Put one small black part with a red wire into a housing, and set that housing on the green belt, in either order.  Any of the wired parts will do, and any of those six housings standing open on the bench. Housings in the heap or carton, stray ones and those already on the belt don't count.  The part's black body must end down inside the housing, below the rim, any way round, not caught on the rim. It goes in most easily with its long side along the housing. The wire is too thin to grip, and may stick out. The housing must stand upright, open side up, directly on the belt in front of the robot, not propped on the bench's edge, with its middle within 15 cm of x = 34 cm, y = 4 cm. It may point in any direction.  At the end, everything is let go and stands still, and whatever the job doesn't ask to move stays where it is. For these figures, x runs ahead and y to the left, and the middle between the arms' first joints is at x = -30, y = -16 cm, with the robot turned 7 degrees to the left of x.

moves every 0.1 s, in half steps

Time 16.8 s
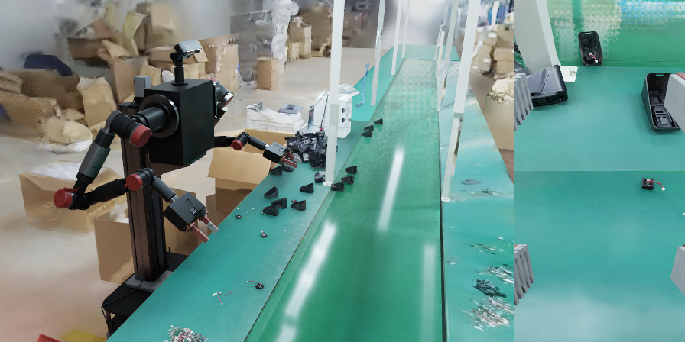C520 R463686599574561471465497406070e343667630 L552685782587535466465497406070e424675833

L498502484507506510466
L496500471513510518466
L489506431520516530476
L484510395525522536488
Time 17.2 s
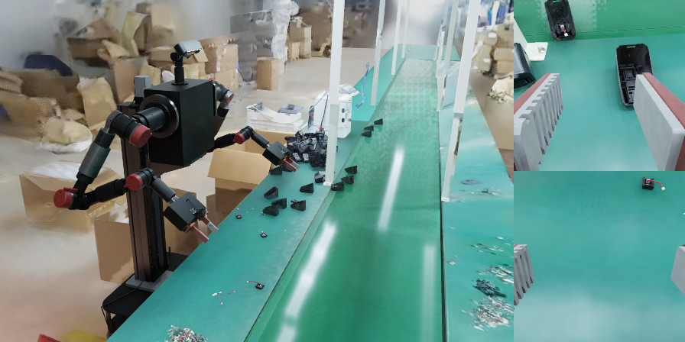C520 R463686599574561471465497406070e343667630 L549689771574556464456501410037e440679830

L485510379525524536500
L486512374525522536500e669512382
L486514371523522535500
L484518372522522533500
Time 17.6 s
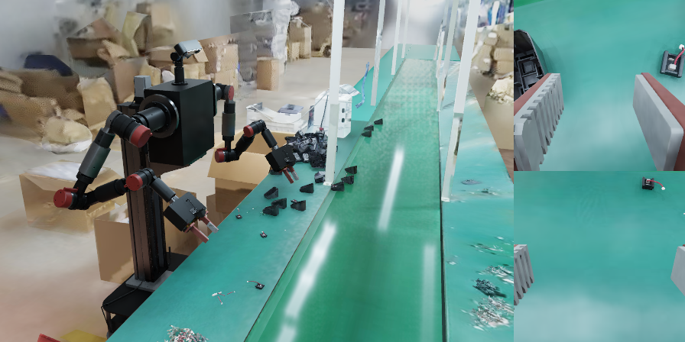C520 R463686599574561471465497406070e343667630 L544695744548581467440503420037e472682808

L483528393518518531500
L489526408514514525500
L494526442508508514500
L500522473
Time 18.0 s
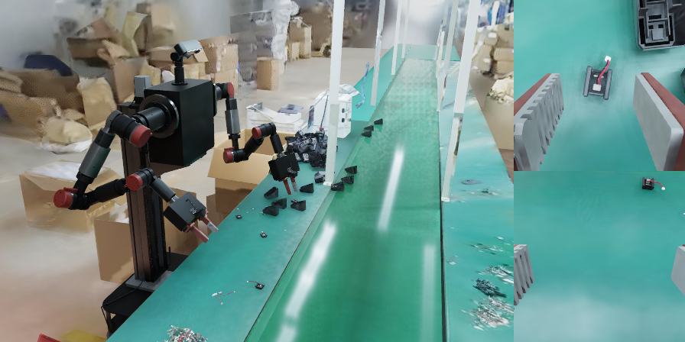C520 R463686599574561471465497406070e343667630 L542700728532590472433500426037e483677792

L502512489
L502500496
L503496498
L503496498
L502496499
L500496497
L502496496
L503496498
L503496498
L503496498
L502496499
L502496499
L503496498
L503496498
L503494498
L503496498
L502496499
L502496499
L503496498
L503496498
L500496497
L500496497
L503496498
L503496498
L502496499
L504508499497514500500
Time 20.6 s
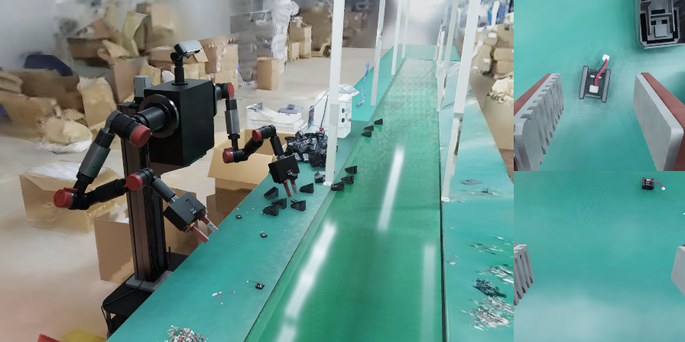C520 R463686599574561471465497406070e343667630 L542703728531591471431501427037e482677793

L506520501497530500500
L507528502499522498500
L506530501499508498500
L503522500
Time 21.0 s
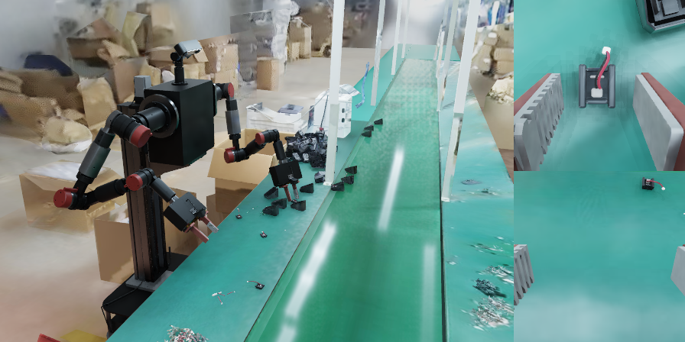C520 R463686599574561471465497406070e343667630 L542709728528590467423501436037e483678799

L502512499
L502504496
L503498498
L502496499
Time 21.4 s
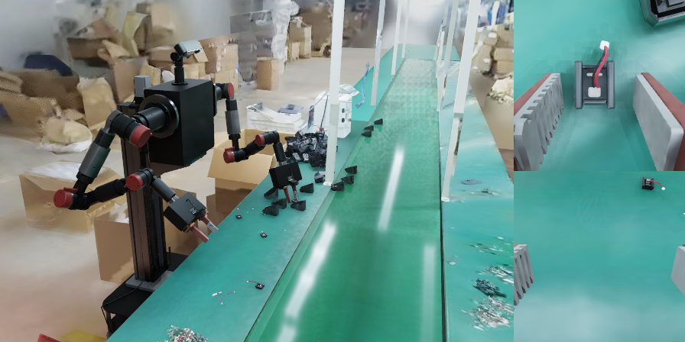C520 R463686599574561471465497406070e343667630 L542711728527590467422501437037e482678799

L502496499
L503496498
L503496498
L503496498
L503496498
L503496498497500500464
L502496499497500500464
L502496499499500498474
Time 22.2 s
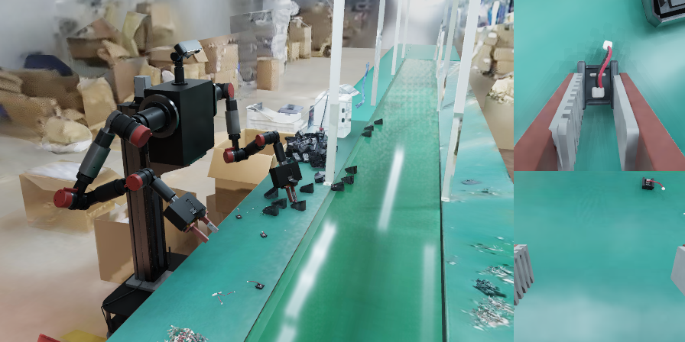C520 R463686599574561471465497406070e343667630 L542711728527590467423500437015e482678800

L503496498499500498486
L503496498498500501487
L502496496498498501487
L499472496
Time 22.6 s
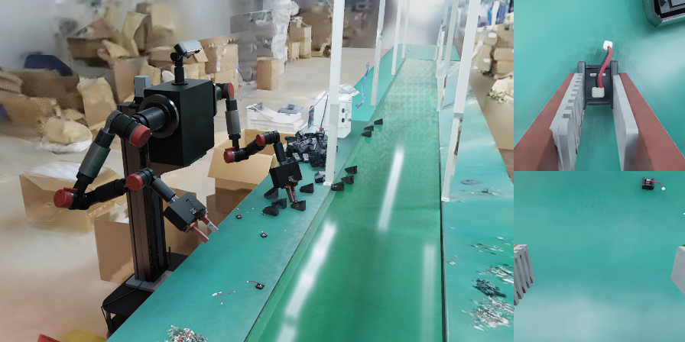C520 R463686599574561471465497406070e343667630 L542710729527591468423500437015e482678798

L496450495
L466432475499480498490
L435420456499458498490
L423450447496454498490
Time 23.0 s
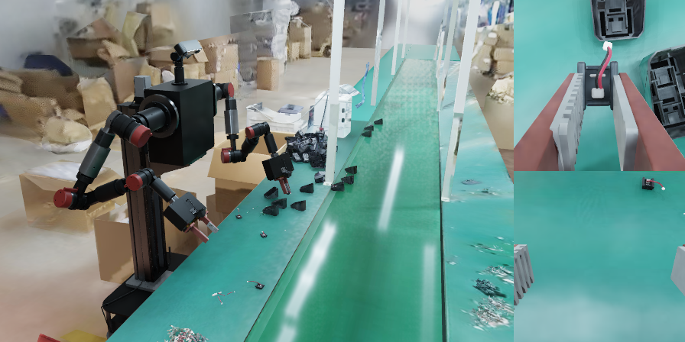C520 R463686599574561471465497406070e343667630 L533698722534590474437501422015e479676787

L426484451497454500490
L447504465498472501490
L474512482499488498490
L491508492499494498490e474502492
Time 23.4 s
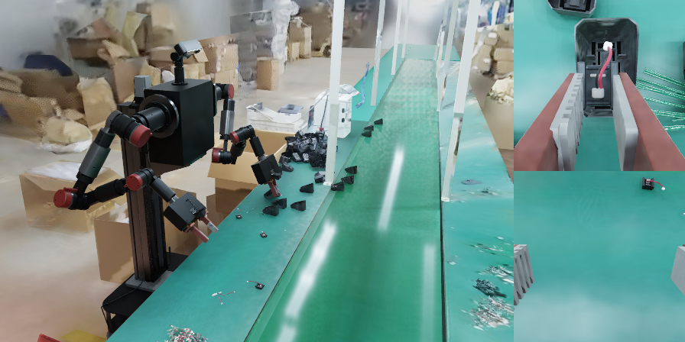C520 R463686599574561471465497406070e343667630 L523699717538590481453501412014e469676779

L499500496e482500493
hold
hold
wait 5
L502510496500498500490
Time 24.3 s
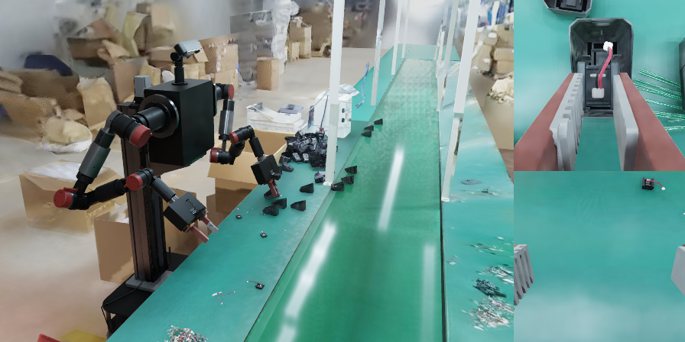C520 R463686599574561471465497406070e343667630 L523699716539590481454501411015e467676778

L502520493500494500490
L502524496
L500526497
L500520500e478504501
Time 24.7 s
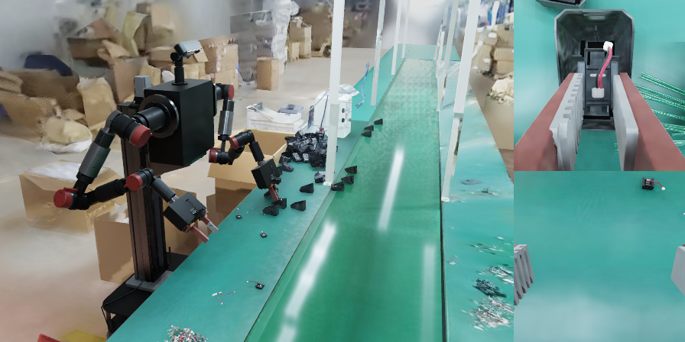C520 R463686599574561471465497406070e343667630 L523704715539590481456501410015e465677779

L498514501e476502498
L497508500
hold
hold
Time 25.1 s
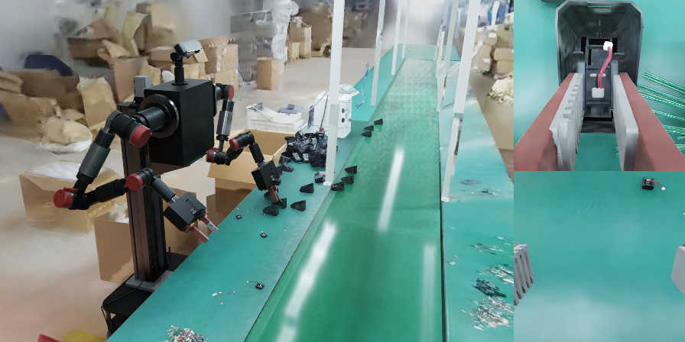C520 R463686599574561471465497406070e343667630 L523705715540590481456500410015e463677779

hold
L500500500500500500540
L500500500500500500540
L500500500500500500534
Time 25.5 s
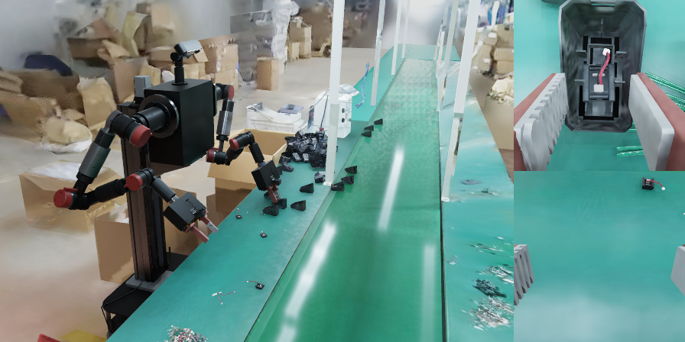C520 R463686599574561471465497406070e343667630 L523705715540590481456501410038e463677779

L500500500500500500522
L500500500500500500510
hold
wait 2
L503512498
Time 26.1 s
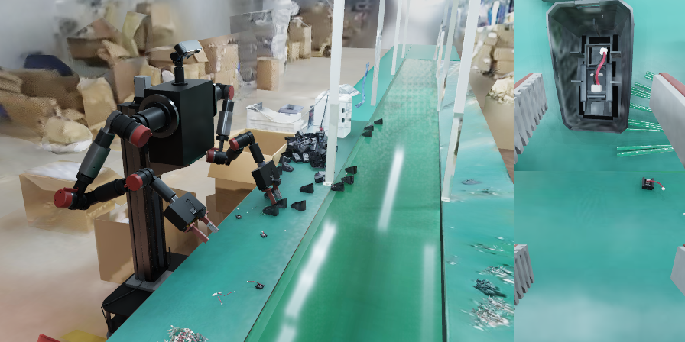C520 R463686599574561471465497406070e343667630 L524705715540590481456501410054e463677779

L508520497
L506518498
L506516498
L503508498
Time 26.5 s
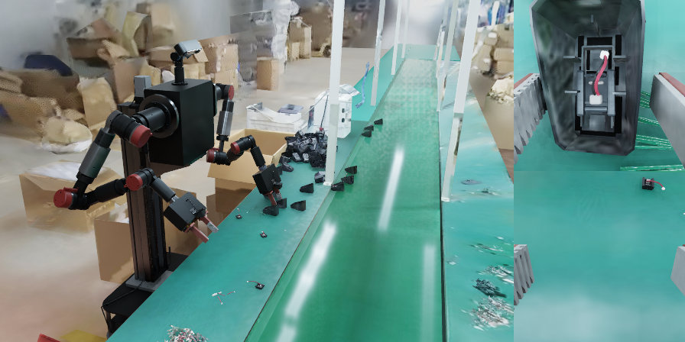C520 R463686599574561471465497406070e343667630 L525709715540590481456501410054e463677780

Le491498494
hold
hold
hold
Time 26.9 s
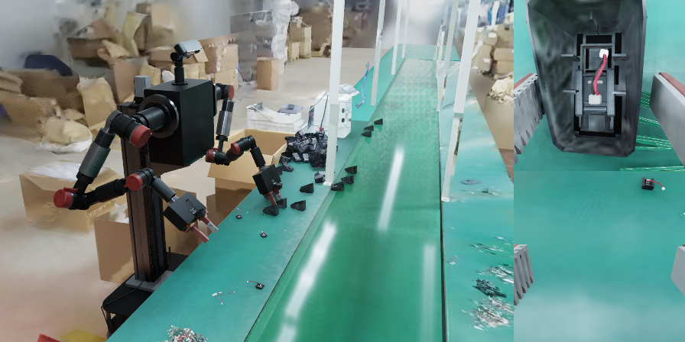C520 R463686599574561471465497406070e343667630 L525709715539590481456501410054e462677779

hold
L500500500500500500460
L500500500500500500460
L500500500500500500460
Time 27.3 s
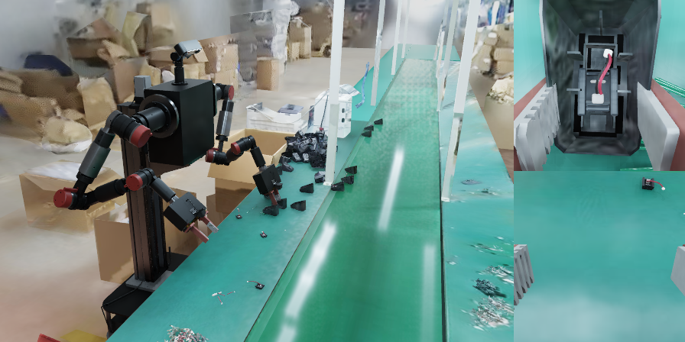C520 R463686599574561471465497406070e343667630 L525709715539590481456501410035e462677779

L500500500500500500466
L500500500500500500467
L500500500500500500467
L503476500
L506452498
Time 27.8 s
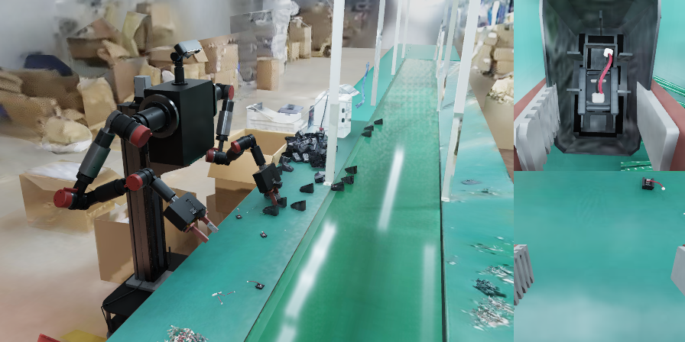C520 R463686599574561471465497406070e343667630 L525706715539590482456501410034e464676777

L542430489
L573418481
L601444472
L623472468
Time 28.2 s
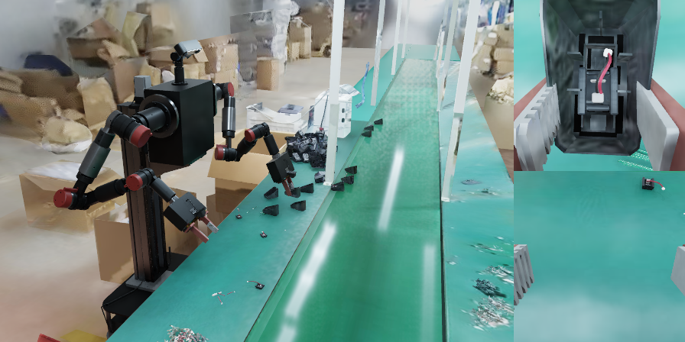C520 R463686599574561471465497406070e343667630 L542694710539590482456501410034e477667768

L623498468
L628510467e594448495
L617524470e587448500
L611530475
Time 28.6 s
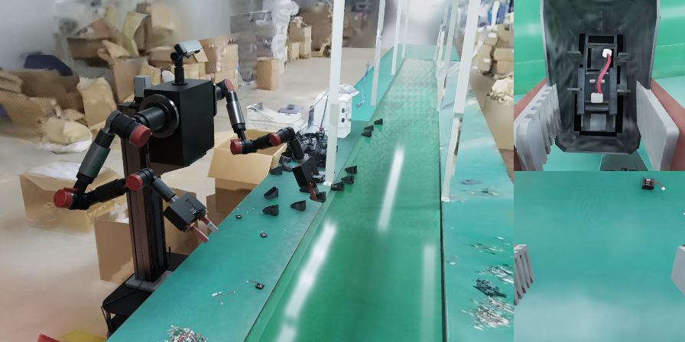C520 R463686599574561471465497406070e343667630 L568698704539590482456501410034e494657766

L592534476
L574538482
L552540489
L532540493
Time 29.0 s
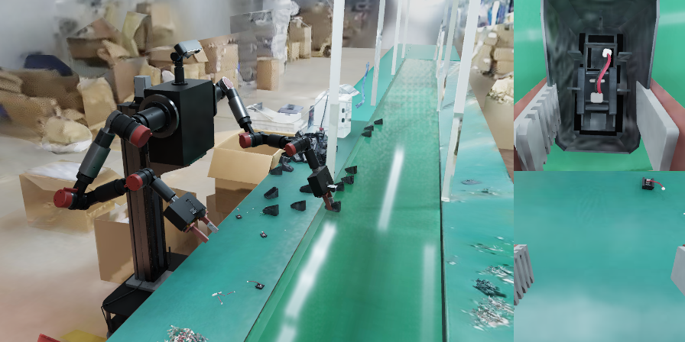C520 R463686599574561471465497406070e343667630 L582707700539590482456501410034e503648765

L518530494
L508522497
L503512500
hold
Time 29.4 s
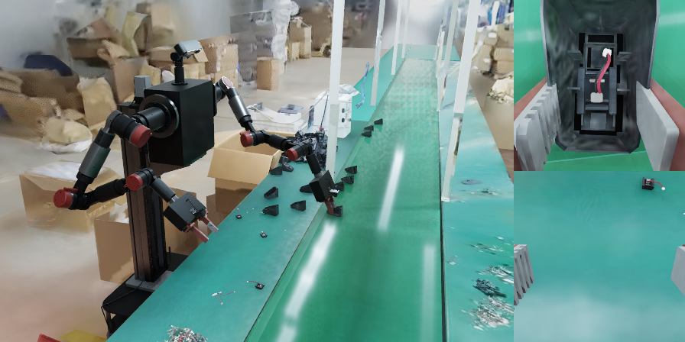C520 R463686599574561471465497406070e343667630 L583711700540590482456501410034e504646765

hold
hold
L500500500498500501531
L499500498498500501531
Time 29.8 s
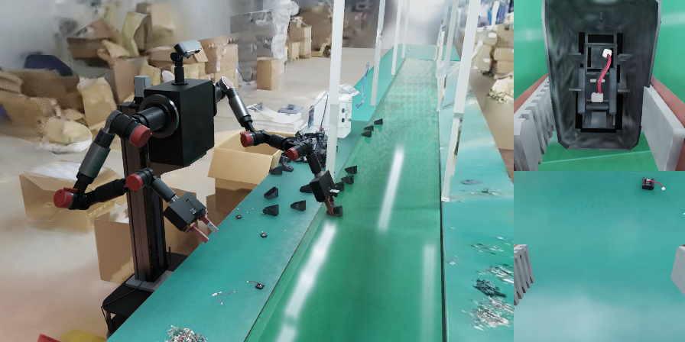C520 R463686599574561471465497406070e343667630 L583711700539590481456500410044e504646765

L500500500500500500527
L500500500500500500514
hold
hold
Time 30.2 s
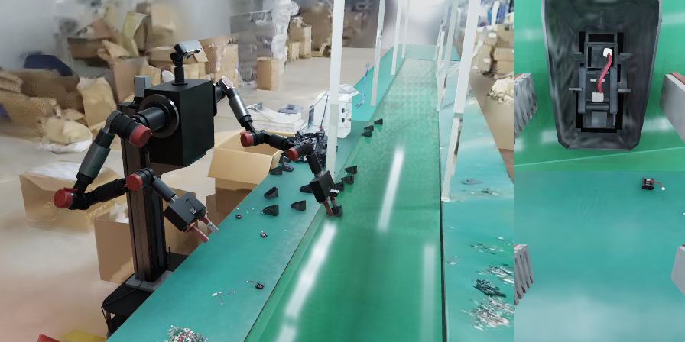C520 R463686599574561471465497406070e343667630 L583711700539590481456500410065e504647765

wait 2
L492486503
L488472507
L472450516
L457432522
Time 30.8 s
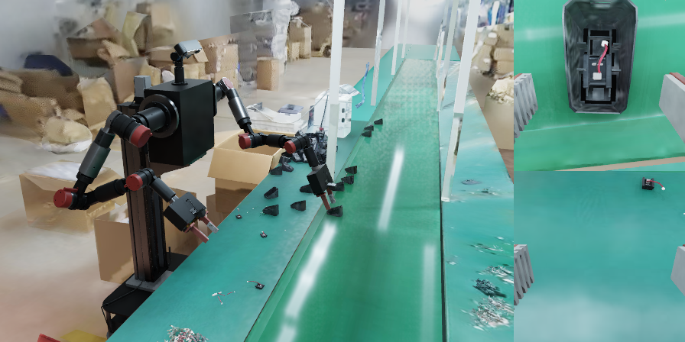C520 R463686599574561471465497406070e343667630 L579702702539590481456500410065e502650766

L457444519
L463462517
L480482510
L494498502
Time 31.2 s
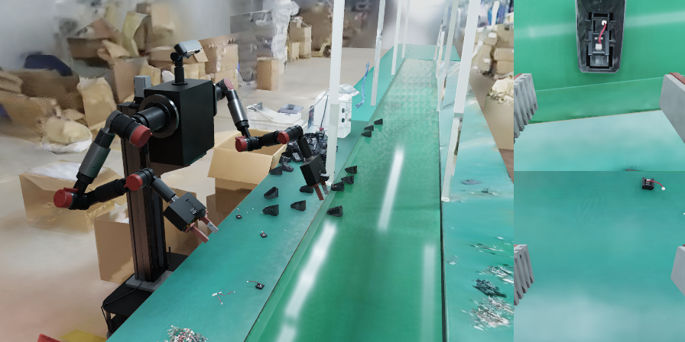C520 R463686599574561471465497406070e343667630 L573695705539590481456500410065e498654766

hold
hold
hold
hold
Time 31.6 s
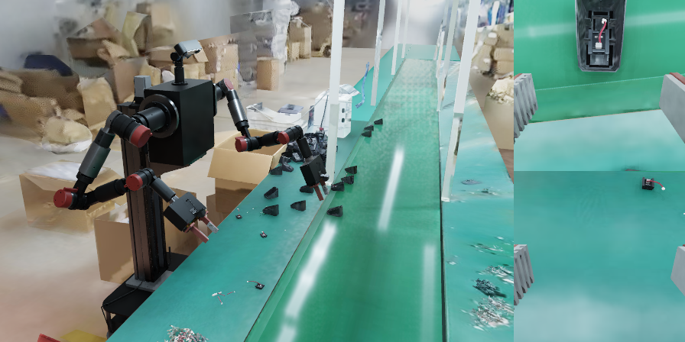C520 R463686599574561471465497406070e343667630 L573696705539590481456500410065e498654767

hold
hold
hold
hold
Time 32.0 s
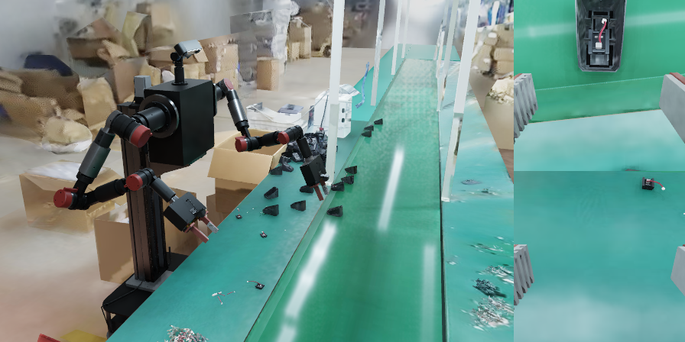C520 R463686599574561471465497406070e343667630 L573696705539590481456500410065e498654767

hold
hold
hold
hold
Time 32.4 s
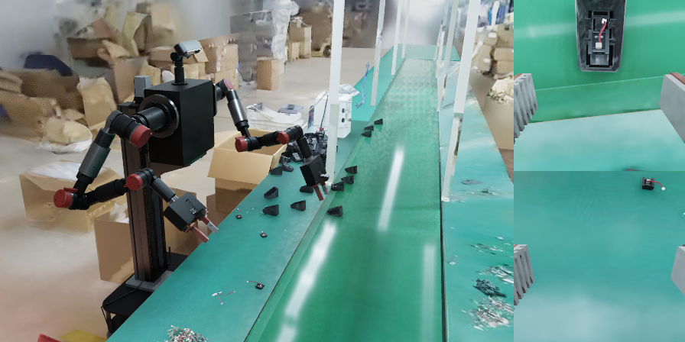C520 R463686599574561471465497406070e343667630 L573696705539590481456500410065e498654766

done
